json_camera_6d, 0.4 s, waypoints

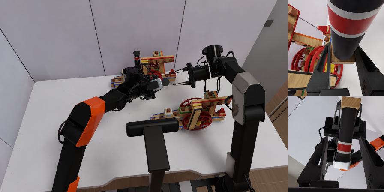R 131 -74 856, -93 17 33, 21 97 9, 44. L 70 -52 903, 73 -21 65, 26 97 2, 31. Camera 830, 0 -62 -78
{"right": {"position": [0.131, -0.074, 0.856], "rotation": [0.308, -0.159, 0.938, 0.215, 0.972, 0.094], "gripper": 0.044}, "left": {"position": [0.070, -0.052, 0.903], "rotation": [0.629, -0.153, -0.763, 0.258, 0.966, 0.018], "gripper": 0.031}}

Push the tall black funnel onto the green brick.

{"right": {"position": [0.234, -0.107, 0.884], "rotation": [0.478, -0.068, 0.876, 0.026, 0.998, 0.063], "gripper": 0.044}, "left": {"position": [0.154, 0.002, 0.848], "rotation": [0.501, -0.484, -0.717, 0.150, 0.865, -0.479], "gripper": 0.000}}
